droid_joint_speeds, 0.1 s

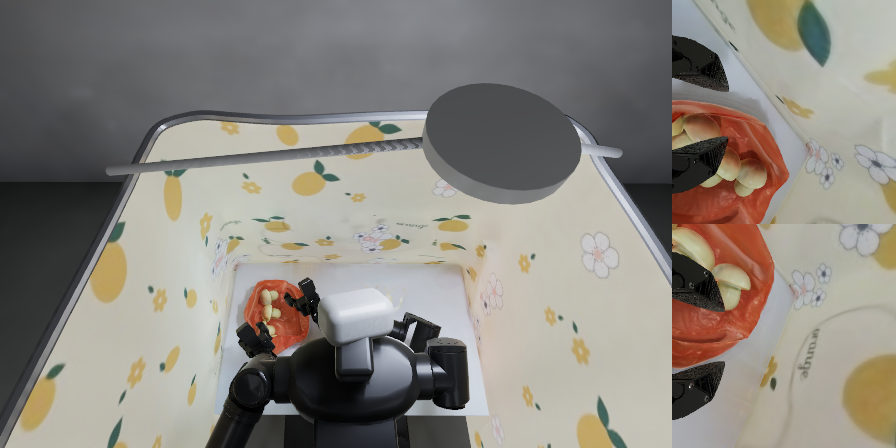R joints -29 -9 69 -100 -56 32 -46, 401 206 104, 64 49 -59, 55 -83 -10, 57. L joints 60 26 3 -149 52 9 61, 232 357 131, 60 45 -66, 65 -76 7, 51. Camera -134 38 1452, 53 0 -85, -2 -100 -1

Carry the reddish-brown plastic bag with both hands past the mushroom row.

[-0.04, -0.02, -0.12, -0.32, -0.21, 0.24, -0.24, 0.38, 0.16, 0.03, 0.10, -0.28, 0.07, 0.06, 0.12, 0.43]
